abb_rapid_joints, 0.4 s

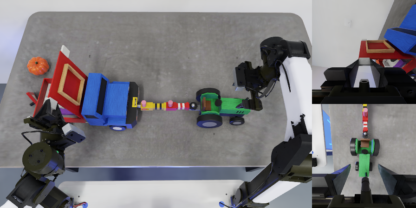R joints -5 101 97 -84 -17 -93, 333 -289 170, 1 27 -96, 100 -5 0, 80. L joints -32 28 22 4 -44 74, 263 285 261, 98 20 -7, -2 -25 -97, 32. Camera 9 -5 835, 41 -1 -91, -1 -100 1
T_ROB_R: MoveAbsJ [-5.2,101.3,97.3,-84.1,-16.7,-93.3], vmax, fine, tool0;
T_ROB_R: g_MoveTo 80.5;
T_ROB_L: MoveAbsJ [-32.3,28.4,22.3,3.8,-43.6,73.8], vmax, fine, tool0;
T_ROB_L: g_MoveTo 32.1;

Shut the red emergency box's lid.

T_ROB_L: MoveAbsJ [-16.0,27.9,25.8,-8.2,-30.1,53.9], vmax, fine, tool0;
T_ROB_L: g_MoveTo 21.1;
